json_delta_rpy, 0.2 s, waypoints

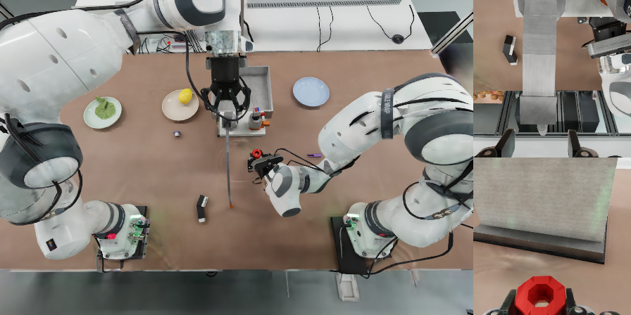R 292 -68 54, 82 27 -51, 31 -95 0, 43. L 258 49 421, -64 -1 -77, 0 -100 1, 50. Camera -54 20 937, 35 1 -94, -1 -100 -1

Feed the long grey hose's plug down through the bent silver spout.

{"right": {"grip": 0.03}, "left": {"position": {"x": -21.7, "y": 1.7, "z": -4.1}, "rotation": {"roll": -0.1, "pitch": -11.4, "yaw": 0.4}}}
